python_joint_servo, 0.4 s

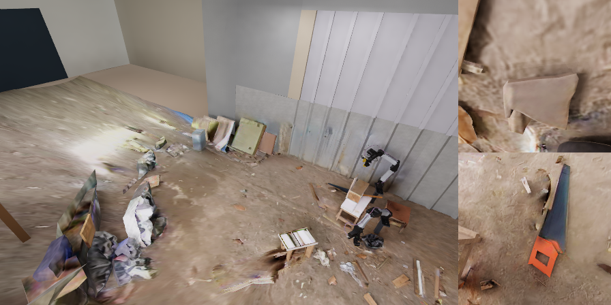R joints -13 78 98 -84 -6 -11, 274 -314 305, 46 -1 -89, -2 -100 0, 94. L joints 44 155 88 -33 -11 45, 240 542 -206, -26 2 -96, -3 -100 -1, 94. Camera 1019 2453 2089, 32 -75 -58, -92 -39 0
right.servo_j([-0.231, 1.355, 1.713, -1.461, -0.096, -0.193])
right.gripper.move(0.094)
left.servo_j([0.769, 2.710, 1.530, -0.574, -0.196, 0.780])
left.gripper.move(0.094)

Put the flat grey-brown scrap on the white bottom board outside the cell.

left.servo_j([0.828, 2.779, 1.425, -0.309, -0.152, 0.910])
left.gripper.move(0.088)
